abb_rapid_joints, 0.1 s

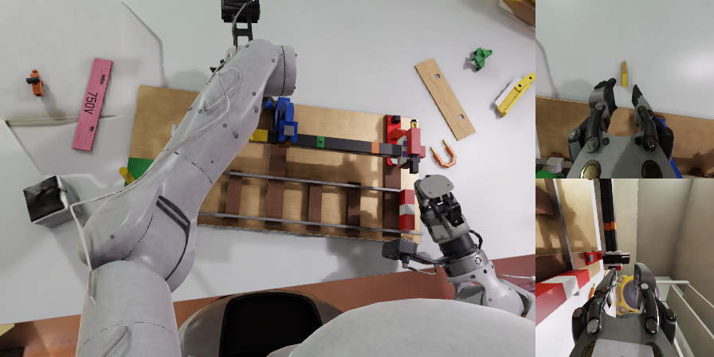R joints -106 -36 52 -104 -153 39 21, 328 -207 118, 93 38 -1, 3 -3 100, 29. L joints 38 -82 -41 -56 48 35 -51, 589 119 53, 50 2 -87, 5 -100 0, 26. Camera 155 195 868, 23 -14 -96, -3 -99 14
T_ROB_R: MoveAbsJ [-106.2,-35.6,51.9,-104.1,-153.4,39.1,21.5], vmax, fine, tool0;
T_ROB_R: g_MoveTo 28.9;
T_ROB_L: MoveAbsJ [37.8,-82.1,-40.7,-56.2,47.9,35.1,-51.4], vmax, fine, tool0;
T_ROB_L: g_MoveTo 25.8;

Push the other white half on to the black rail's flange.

T_ROB_R: MoveAbsJ [-107.5,-34.6,52.1,-104.5,-153.9,40.1,22.1], vmax, fine, tool0;
T_ROB_R: g_MoveTo 29.1;
T_ROB_L: g_MoveTo 24.6;
